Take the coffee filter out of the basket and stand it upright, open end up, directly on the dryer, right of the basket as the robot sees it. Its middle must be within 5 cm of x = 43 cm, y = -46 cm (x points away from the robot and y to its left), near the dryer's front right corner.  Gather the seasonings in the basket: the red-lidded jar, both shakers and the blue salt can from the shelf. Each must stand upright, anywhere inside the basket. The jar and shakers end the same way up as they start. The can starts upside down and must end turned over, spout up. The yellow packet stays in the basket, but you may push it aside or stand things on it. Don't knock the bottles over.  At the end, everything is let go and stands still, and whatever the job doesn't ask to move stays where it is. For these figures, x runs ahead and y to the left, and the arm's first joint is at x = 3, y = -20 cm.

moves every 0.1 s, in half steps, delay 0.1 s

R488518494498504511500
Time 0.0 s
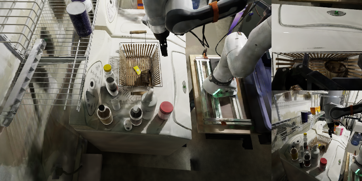C563 R538682400528596504499504400088e637597389

R474534489494506522500
R453570478490512543500
R440596467484520562500
R438612461481524572500
R446614461481526574500
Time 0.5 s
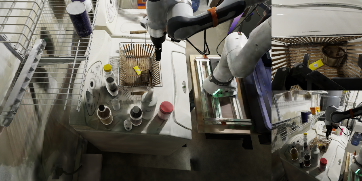C563 R526695397502600497494498400088e639597389

R463592468484522562500
R477568472486518548500
R493534480490512530500
R500510487493508518500
R504496492494506509500
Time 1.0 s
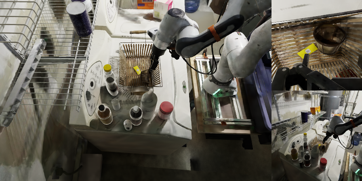C563 R519709393474596492487489402088e643597390

R504490495495504506500
R505490494496504505500
R505492494495504504500
R506496495
R505498496
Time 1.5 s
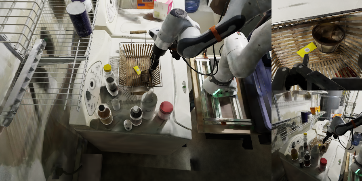C563 R520708392471595491486487402088e645598390

hold
hold
hold
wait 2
R489520498502496499500
R478538494502494499500
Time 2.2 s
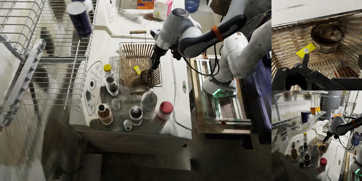C563 R520708392471595491485486402088e644598390

R466566491502490499500
R457590490502488499500
R455604494502490499500
R455608496502492496500
R459602498502492496500
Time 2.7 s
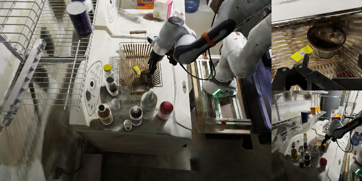C563 R515720390470595490487485402088e632597391

R459592498502492496500
R463570500503492498500
R467552500503494498500
R474536502502494499500
R480526500502494499500
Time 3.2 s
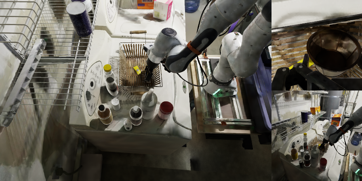C563 R512733389471595490487486402088e617597390

R484518502503494500500
R487512502503494500500
R488510501503494500460
R491508502500494500460
R491506502500494500460
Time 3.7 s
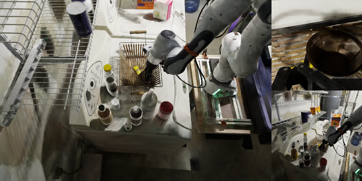C563 R511734389471595490487486402082e614598390

R491508502502494499460
R491508502502492499460
R491508502502492499460
R495486504502494499490
R501466504
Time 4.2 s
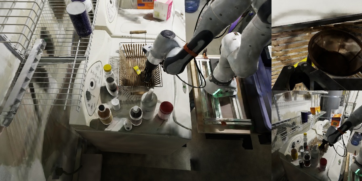C563 R511734389470595490489486402078e615598390

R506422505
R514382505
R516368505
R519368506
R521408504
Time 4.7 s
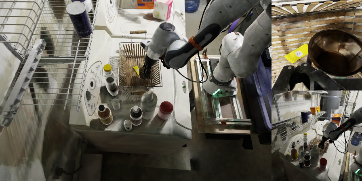C563 R510722389471595489492486401076e623597391

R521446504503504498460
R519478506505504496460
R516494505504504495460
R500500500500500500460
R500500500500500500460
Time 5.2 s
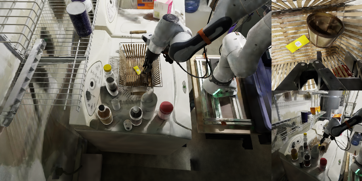C563 R510713389470595488492485401042e632596392

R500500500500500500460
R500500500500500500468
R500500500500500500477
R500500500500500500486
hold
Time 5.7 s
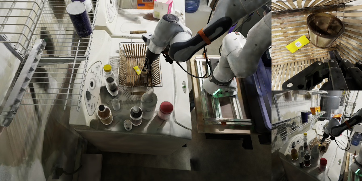C563 R510713389470595488492485401000e632596392

hold
hold
R504504502498504501540
R508508504497508500540
R515514506494514499540
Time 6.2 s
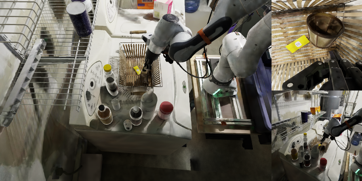C563 R511713389470595488492484402013e632596392

R519518508494520499540
R520522510494522499540
R519522508496522501540
R516526505496520501540
R512528503496518501540
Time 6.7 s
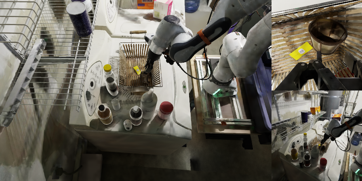C563 R513717390470595488482482403056e631596392

R502540499496514501532
R492552496497512502523
R482562493498508501514
R479570488498504501506
R477568490
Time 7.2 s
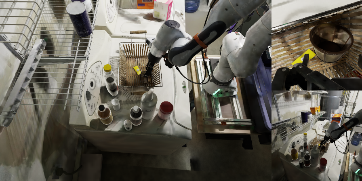C563 R513725390469594487476479405089e625597391

R472564493
R473550498
R476538501
R481526502
R486518501
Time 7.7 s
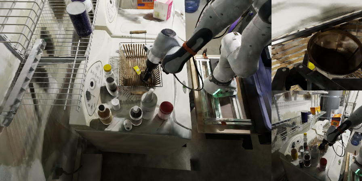C563 R511735388470594487475479405089e614598390

R488510501
R490506500
R493504500502500503460
R494504502502500503460
R497504502501500502460
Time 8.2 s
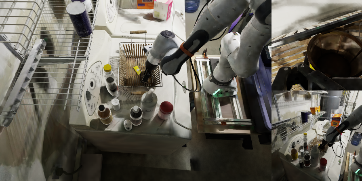C563 R510736388469594487476479405078e612598389

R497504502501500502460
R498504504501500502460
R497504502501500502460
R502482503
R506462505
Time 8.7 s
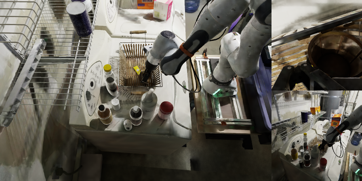C563 R510736388469594487476479405078e613598390

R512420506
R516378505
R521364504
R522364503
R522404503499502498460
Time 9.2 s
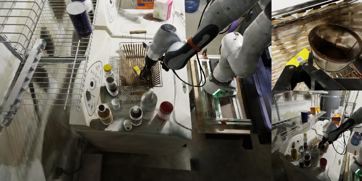C563 R509721389468594487477479405068e623597391

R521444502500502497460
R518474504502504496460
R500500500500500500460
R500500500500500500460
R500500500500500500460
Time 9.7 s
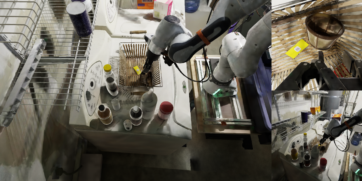C563 R510715388467593486478478405033e631596392

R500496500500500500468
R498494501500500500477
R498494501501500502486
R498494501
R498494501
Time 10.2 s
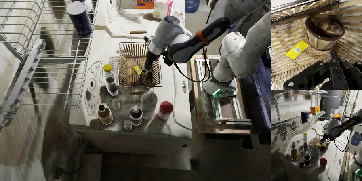C563 R510715388467593486478478405000e631596392

R500494500
R500494500
R506498501498504501540
R511500504497508500540
R516504505496512501540
R523508508494516499540
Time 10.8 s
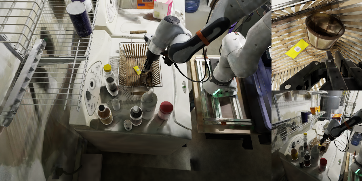C563 R510715388467593486477477405022e631596392

R529512508493520500540
R533512510493522500540
R530516507493520500540
R528520507494518499540
R516532501496514501532
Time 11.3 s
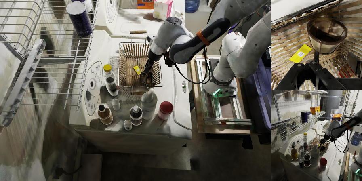C563 R512718389466593486470475408061e631596392

R503544498497512500523
R494558495497508500514
R486568491499506498505
R482570493
R479568496
